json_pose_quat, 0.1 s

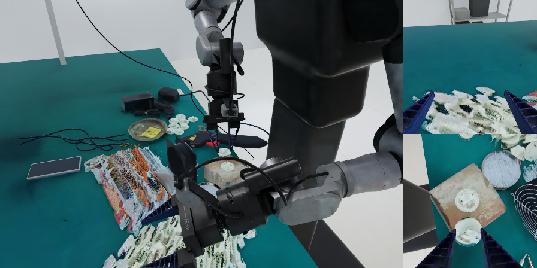R 154 -96 73, 9 49 -87, 98 -19 0, 37. L 442 210 125, 95 -16 -28, -17 -99 1, 103. Camera 465 609 611, -27 -80 -53, -95 32 0
{"right": {"position": [0.154, -0.096, 0.073], "rotation": [0.166, -0.744, -0.616, -0.199], "gripper": 0.037}, "left": {"position": [0.442, 0.210, 0.125], "rotation": [0.055, 0.798, -0.062, 0.597], "gripper": 0.103}}

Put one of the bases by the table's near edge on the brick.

{"right": {"position": [0.154, -0.095, 0.072], "rotation": [0.165, -0.744, -0.615, -0.200], "gripper": 0.030}}
